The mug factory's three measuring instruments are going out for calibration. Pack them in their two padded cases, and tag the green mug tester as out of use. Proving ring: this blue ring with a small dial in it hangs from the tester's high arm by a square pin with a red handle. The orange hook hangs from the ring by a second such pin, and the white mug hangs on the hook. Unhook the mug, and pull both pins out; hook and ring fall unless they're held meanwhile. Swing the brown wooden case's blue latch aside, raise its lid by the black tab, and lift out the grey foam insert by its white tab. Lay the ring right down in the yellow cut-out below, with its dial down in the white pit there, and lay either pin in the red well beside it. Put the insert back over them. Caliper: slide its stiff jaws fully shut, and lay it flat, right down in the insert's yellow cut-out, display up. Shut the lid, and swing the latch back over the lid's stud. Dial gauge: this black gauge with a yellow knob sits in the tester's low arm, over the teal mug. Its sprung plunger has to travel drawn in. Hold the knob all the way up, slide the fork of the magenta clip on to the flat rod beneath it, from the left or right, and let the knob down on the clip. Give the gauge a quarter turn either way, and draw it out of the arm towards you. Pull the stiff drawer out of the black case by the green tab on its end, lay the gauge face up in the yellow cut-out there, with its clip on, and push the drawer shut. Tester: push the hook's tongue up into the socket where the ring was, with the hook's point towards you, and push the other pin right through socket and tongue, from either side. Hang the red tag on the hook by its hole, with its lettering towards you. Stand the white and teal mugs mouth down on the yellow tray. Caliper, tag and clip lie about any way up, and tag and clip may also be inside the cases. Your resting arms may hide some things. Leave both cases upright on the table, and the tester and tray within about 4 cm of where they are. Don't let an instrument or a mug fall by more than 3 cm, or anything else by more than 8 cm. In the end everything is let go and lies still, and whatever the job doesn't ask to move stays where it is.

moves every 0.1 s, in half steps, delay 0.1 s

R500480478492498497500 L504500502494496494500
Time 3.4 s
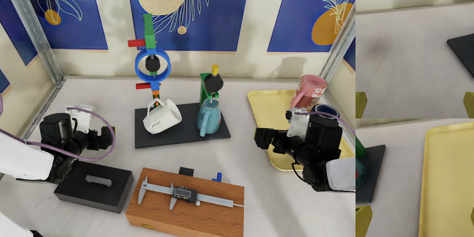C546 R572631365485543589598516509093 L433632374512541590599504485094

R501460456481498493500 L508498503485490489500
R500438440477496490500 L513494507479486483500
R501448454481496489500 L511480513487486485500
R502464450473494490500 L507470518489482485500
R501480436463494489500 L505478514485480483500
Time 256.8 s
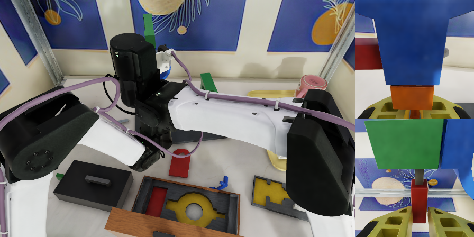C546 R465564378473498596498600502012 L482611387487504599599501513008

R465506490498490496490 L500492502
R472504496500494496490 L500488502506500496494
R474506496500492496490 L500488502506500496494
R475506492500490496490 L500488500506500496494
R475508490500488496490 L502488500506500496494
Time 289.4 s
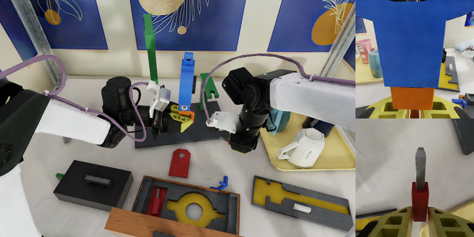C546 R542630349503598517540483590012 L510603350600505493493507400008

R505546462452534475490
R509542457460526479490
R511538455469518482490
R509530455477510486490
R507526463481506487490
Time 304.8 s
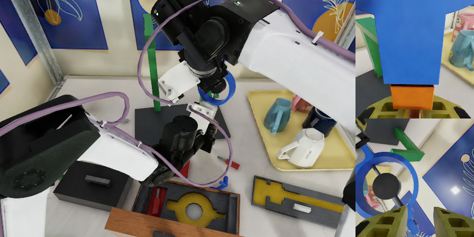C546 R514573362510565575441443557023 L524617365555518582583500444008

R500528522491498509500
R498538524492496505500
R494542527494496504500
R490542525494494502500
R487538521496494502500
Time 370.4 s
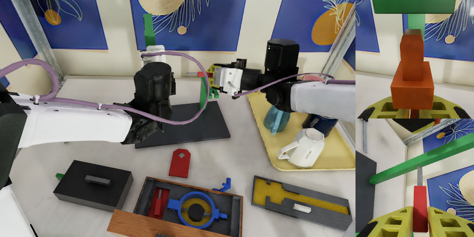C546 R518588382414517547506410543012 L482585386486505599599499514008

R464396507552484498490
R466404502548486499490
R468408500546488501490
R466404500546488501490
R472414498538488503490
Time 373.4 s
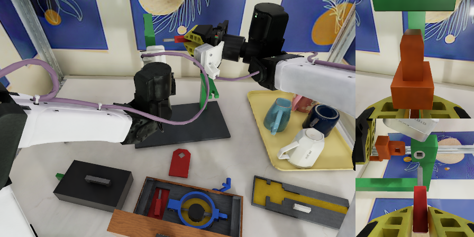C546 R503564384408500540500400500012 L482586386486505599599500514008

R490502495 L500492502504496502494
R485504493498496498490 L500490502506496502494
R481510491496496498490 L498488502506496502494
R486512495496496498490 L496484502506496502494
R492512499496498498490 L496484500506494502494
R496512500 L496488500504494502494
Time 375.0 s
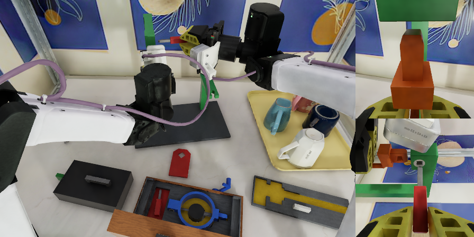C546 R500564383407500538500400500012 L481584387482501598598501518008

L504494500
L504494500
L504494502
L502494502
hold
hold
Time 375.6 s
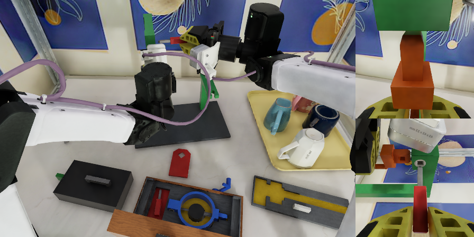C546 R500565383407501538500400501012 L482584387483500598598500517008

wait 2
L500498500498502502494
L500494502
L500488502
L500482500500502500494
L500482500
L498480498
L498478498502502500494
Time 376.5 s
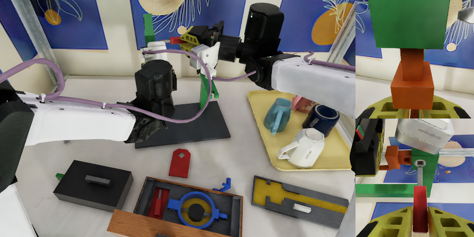C546 R500565383407501538500400501012 L482582387483500598598499517008

L496474498
L496470496
L496468498500502500494
L496460498
L496454498
L498454498
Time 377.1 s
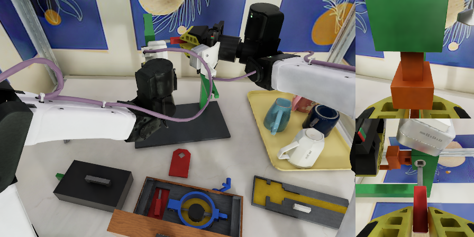C546 R500565383407501538500400501012 L482582387481501598598501519008

L498454498504506496494
L500454500506508496494
L500454500506508496494
L500454500506508496494
L500452500506508494494
L500452500506508494494
L500454500506508494494
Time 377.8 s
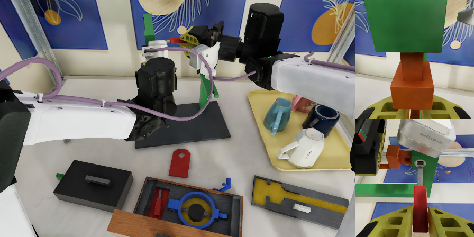C546 R500565383407501538500400501012 L481582387480502598598502520008

L500452500508508493494
L500454500508508493494
L498450498508506493494
L494448496509504491494
L494446494509502489494
L493444492511502487494
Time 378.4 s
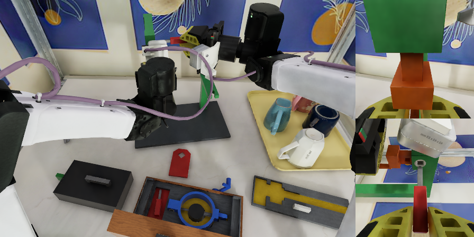C546 R500565383407501538499400501012 L481582387480502598598503520008

L491444493511502487494
L493444492511502487494
L493444492511502487494
L491452493511502489494
L491470493507500491494
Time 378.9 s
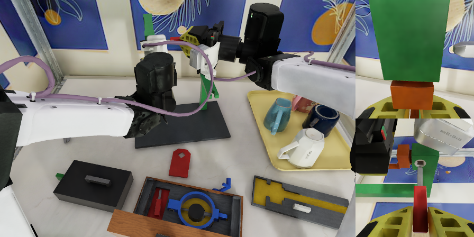C546 R500565383407501538499400501012 L481578387480501598598500520008

L491476493506500494494
L489476493506500494494
L491478493506500494494
L491480493506500494494
L492480495506498494494
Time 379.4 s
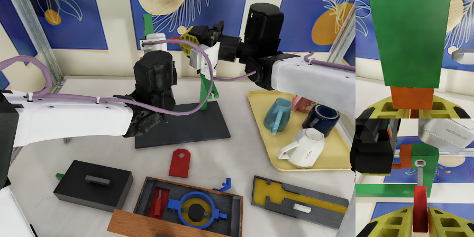C546 R500565383407501538499400501012 L482578387481501598598500519008

L492480495506498494494
L492480495506498494494
L492480495506498494494
R494500498 L492480495506498494494
R488500499 L492480495506496494494
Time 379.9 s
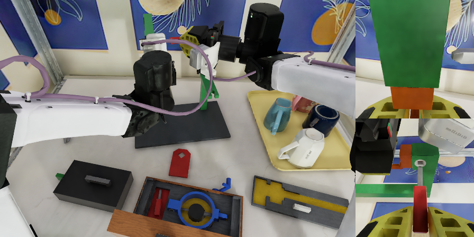C546 R500565383407501538499400501012 L482578387482501598598501518008

R482500497 L492480495506496494494
R480498497 L492480495506496494494
R480494499 L492480495506496494494
R476494498 L492480495506496494494
R470494494 L492480495506496494494
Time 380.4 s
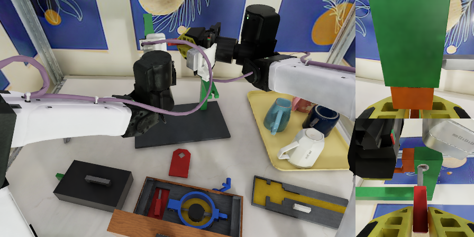C546 R498566383408501538499400501012 L482578387483501598598501517008

R463492491500498500490 L492480495506496494494
R457492485 L492480495506496494494
R453492483500494500490 L492480495506496494494
R450492478500492500490 L492480495506496494494
R446492474500488500490 L492480495506496494494
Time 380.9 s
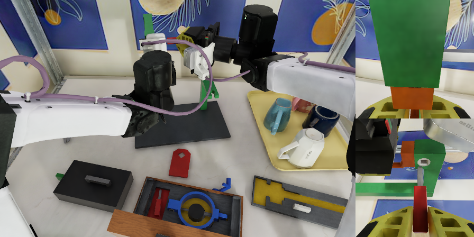C546 R498566385410501543499400502012 L482578387483501598598501517008

R442492468500486500490 L492480495506496494494
R437492464500484502490 L492480495506496494494
R437494462502484502490 L492480495506496494494
R439494462502482502490 L492480495506496494494
R441492460502482502490 L492480495506496494494
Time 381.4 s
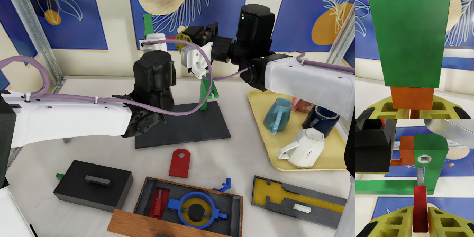C546 R496566386411502545499400502012 L482578387483501598598501517008

R457484459502480502490 L492480495506496494494
R471474462504480502490 L492480495506496494494
R473474462504480504490 L492480495506496494494
R473474462504480504490 L492480495506496494494
R475476464506482504490 L492480495506496494494
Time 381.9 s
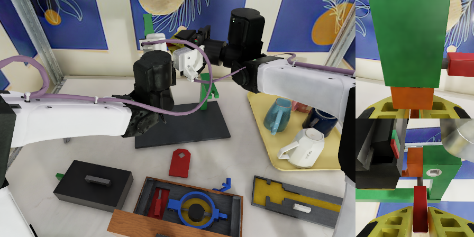C546 R493568386411503545498400504012 L482578387483501598598501517008

R475476464506482504490 L492480495506496494494
R482482475504486502490 L492480495508496493494
R489490485502492502490 L492480495508496493494
R494494494500496500490 L492480495506496494494
R500500502500500500490 L492480495506496494494
R516500501500498500490 L492480495508496493494
R530500502 L492482495508496493494
R544498499500494500490 L492480495507496491494
R552496498500492500490 L492480495506496494494
R548496495502492500490 L492480495506496494494
R541488485502492502490 L492480495508496493494
R536480475504490502490 L492480495508496493494
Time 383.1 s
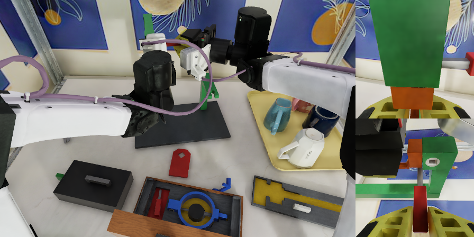C546 R497568386409503542498400504012 L482578387483501598598501517008

R528476478506492502490 L492480495506496494494
R523470480506496504490 L492480495506496494494
R517468487508500503490 L492480495507496491494
R517468491508504503490 L492480495507496491494
R517468491508504503490 L492480495508496493494
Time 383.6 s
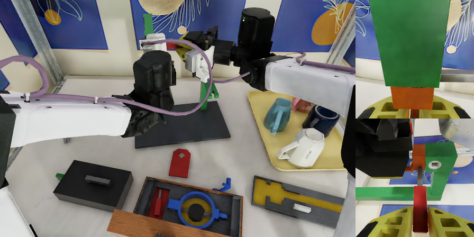C546 R498569384407504537498400505012 L482578387483501598598501517008

R517468491506504504490 L492480495508496493494
R517468491508504503490 L492480495508496493494
R517468491508504503490 L492480495508496493494
R517468491508504503490 L492480495507496491494
R517468491508504503490 L492480495507496491494
R516472493506504504490 L492480495508496493494
R514478499504504502490 L492482495506496494494
R512480503504504502490 L492480495507496491494
R510480503504504502490 L492480495508496493494
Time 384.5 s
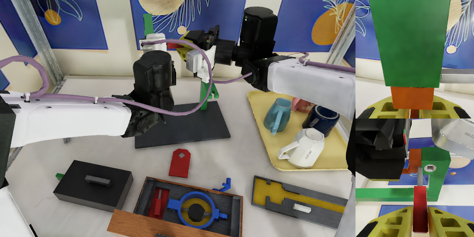C546 R498568382407503537498400504012 L482578387483501598598501517008

R508480501506504502490 L492480495508496493494
R506480500504504502490 L492482495506496494494
R506480502504504502490 L492480495507496491494
R506482502506502502490 L492480495507496491494
R502490504 L492480495508496493494
R499518512 L492480495508496493494
R497538518490502497490 L492480495507496491494
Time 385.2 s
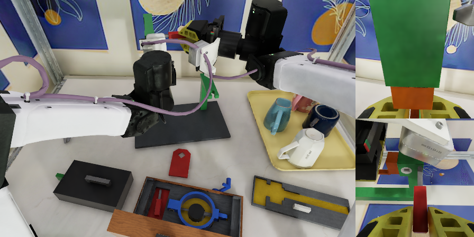C546 R499560380407498537501400497012 L482578387483501598598501517008

R497540518488502497490 L492480495507496491494
R497538516488500497490 L492480495508496493494
R497536516490500497490 L492480495508496493494
R497530512490500497490 L492480495507496491494
R498516506494500498490 L492480495507496491494
L492480495508496493494
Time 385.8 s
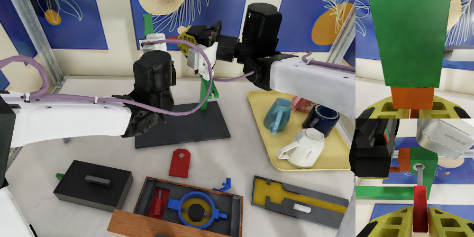C546 R499565382407501538500400500012 L482578387483501598598501517008

L492480495508496493494
L492480495508496493494
L492480495507496491494
L492480495507496491494
R498500498 L492480495506496494494
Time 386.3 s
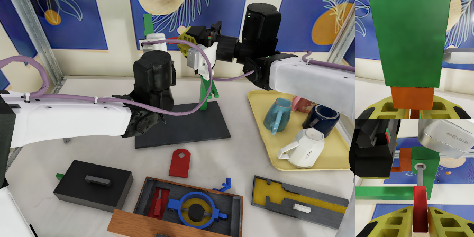C546 R499565382407501538499400501012 L482578387483501598598501517008

R496500498 L492480495508496493494
R494500498 L492480495507496491494
R492500499 L492480495507496491494
R490500499 L492480495508496493494
R488500499 L492480495508496493494
R488500499 L492480495507496491494
R488502499 L492482495506496494494
R488504501 L492480495508496493494
R488504499 L492480495507496491494
R488504499 L494480494508496493494
R488504499 L492480495508496493494
R488504499 L492480495507496491494
R488504499 L492480495508496493494
R490504497 L492480495507496491494
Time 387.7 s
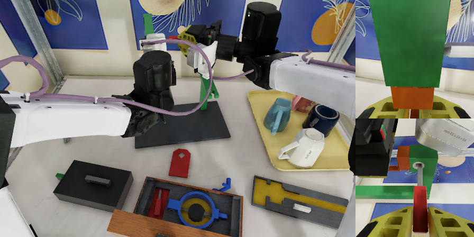C546 R499564383408501538500400501012 L482578387483501598598501517008

R492502497 L492480495507496491494
R496502498 L492480495508496493494
L492480495508496493494
L492480495508496493494
L492480495507496491494
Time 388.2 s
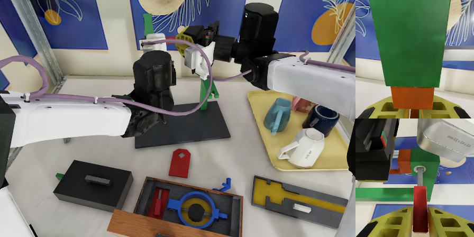C546 R497565383408501538499400501012 L482578387483501598598501517008

R496500498 L494480496507496491494
R490500497500502500490 L496480498507496491494
R486500495 L496480498507496491494
R483500493500504500490 L496480498507496491494
R483502491 L496480498507496491494
R481502491 L496480498507496491494
R481502491500498500490 L496480498507496491494
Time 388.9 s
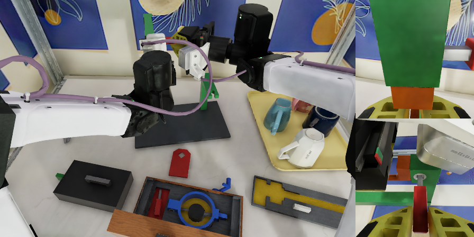C546 R494565382408501540499400501012 L482578387483501598598501517008

R481502491 L496480498507496491494
R485502491 L496480498507496491494
R483500489 L496480498507496491494
R479500489 L496480498507496491494
R479500487 L496480498508496493494
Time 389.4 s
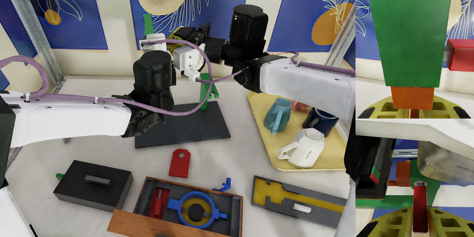C546 R492565382409501541499400501012 L482578387483501598598501517008

R483500489500494500490 L496480498506496494494
R487500489500494500490 L496480498506496494494
R489500489500492500490 L496482498506496494494
R489500489500492500490 L496480498508496493494
R489500489500492500490 L496482498506496494494
R489500489500492500490 L496480498506496494494
R489500491502492500490 L496480498506496494494
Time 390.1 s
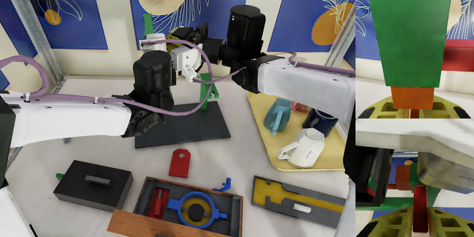C546 R491565382409501542499400501012 L482578387483501598598501517008

R489500491502494500490 L496480498506496494494
R496500494500496500514 L496482498506496494494
R500500500500500500513 L496480498506496494494
R500500500500500500510 L496480498508496493494
R504498502 L496482498506496494494
R506498504 L496480498506496494494
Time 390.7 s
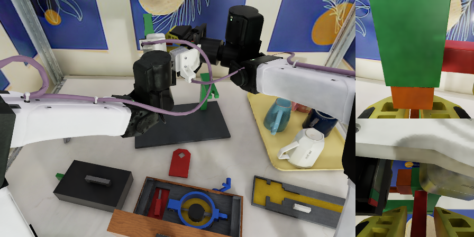C546 R490565381409501541499400502024 L482578387483501598598501517008

R506498504 L496480498506496494494
R520496495 L496482498506496494494
R533496488 L496480498506496494494
R559498478 L496482498506496494494
R582498464498500500500 L496482498506496494494
R582490466 L496482498506496494494
R574494475486508503500 L496482498506496494494
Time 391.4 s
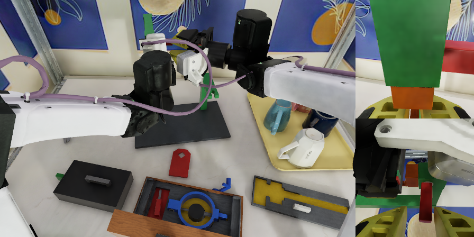C546 R496567379409503541499400504024 L482578387483501598598501517008

R560500476472510504500 L496482498506496494494
R552508476460514505500 L496482498506496494494
R553510482454518505500 L496482498506496494494
R549516486450524508500 L500494500502498498516
R549526490448526506500 L502504502498502502516
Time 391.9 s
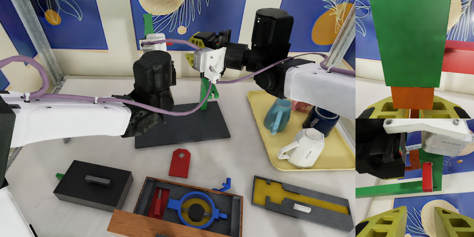C546 R504567376411508545502402521024 L481577387483501598598501517009

R548532493446530506540 L502504502498502502512
R548532493446530506540 L508514505496504504500
R547534491446532508536 L507522508494504506500
R545532489448532508517 L505534510491502511500
R543534487448534508508 L504546500487498513500
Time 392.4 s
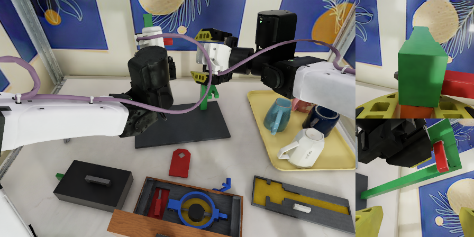C546 R509573376417521552510414550075 L482572385483496598598494517022

R539532485450534508500 L503548486485498513500
R533534482452534507500 L509548457485498513500
R531534480452534507500 L515550433485502515500
R523524480466526504500 L512554443485502515500
R518524477466526504500 L494564448481512511500
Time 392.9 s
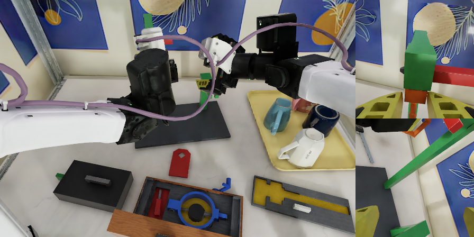C546 R514579375427535559525433570079 L483569377483495598598491517022

R516522477464528505500 L480578451475522510500
R514522473460532507500 L479602453469536510540
R512522473460536507500 L487614461465548511540
R510516475462538507500 L502632476461556513537
R511500481476530506500 L520644495460544523518
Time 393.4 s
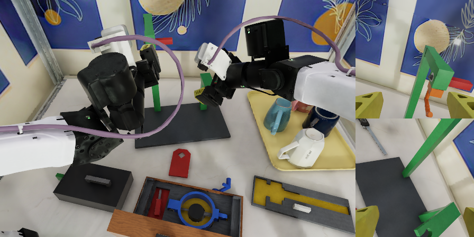C546 R514588372436549559538454580079 L472561364493492599596473505066

R515484489490520505500 L535644508458534531509
R516474495500512504500 L547644515460526535500
R514468497504508504500 L539642515463520537500
R507476491494516504500 L520642505462528531500
R503488486484524505500 L508648495460540523500
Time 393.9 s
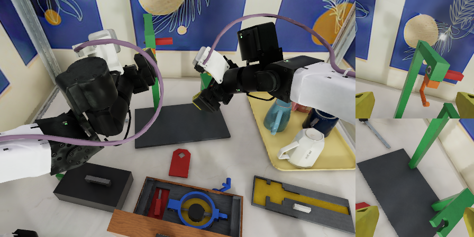C546 R514591371442556559547464581079 L472564363506495600595470493078

R497500480476532506500 L497636484459548515500
R492514476470536506500 L498606478464554503500
R494526478466542506500 L506600475464558499500
R493534482464544505500 L512612477462560499500
R491544485464546503500 L516620475458562499500
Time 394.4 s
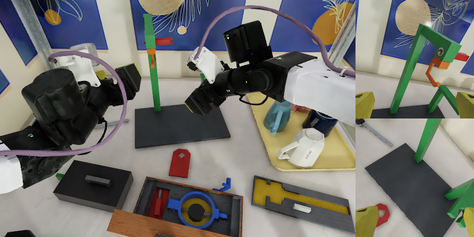C546 R511592367450563559562479576079 L465571361526500597591465476078

R487556483462548501500 L518618473458564497500
R487564481462550501500 L516612469457566493500
R486566477464550499500 L514608465457566491500
R486564477466552498500 L511604461457566489500
R486564475468554498500 L521594464461554493500
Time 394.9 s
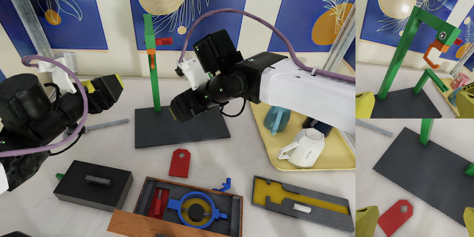C546 R505601362463575555580496560079 L459577359551504586578456456078

R486568475468554496500 L532582468466542496500
R490572471468554496500 L534574475472530500500
R492574471470554494500 L527572482472522502500
R498578466469554492500 L517572489474516502500
R499578464469554492500 L514572493474512504500
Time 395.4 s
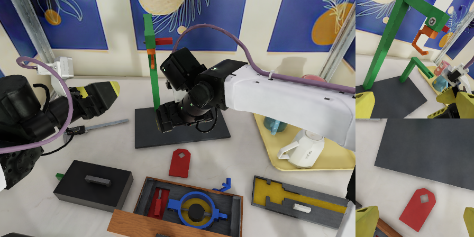C546 R498612356477585547594506534079 L461579356564505577568451446078

R507580461469554490500 L512566495476508504500
R513580459469554488500 L506550500480504503500
R519578459471552486500 L502530500486502503500
R523572460473546486500 L500516500492500501500
R526558466477538486500 L500508500
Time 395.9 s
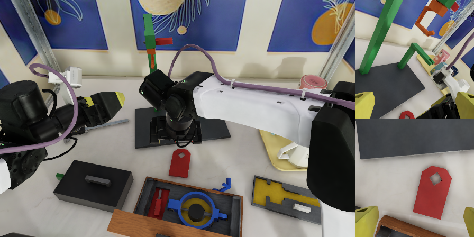C546 R495624350491593536600508504079 L462587355568514572566446448078

R526550478483528485500
R523546484489518487500
R523546486491512487500
R521544488491508487500
R521546488491506487500
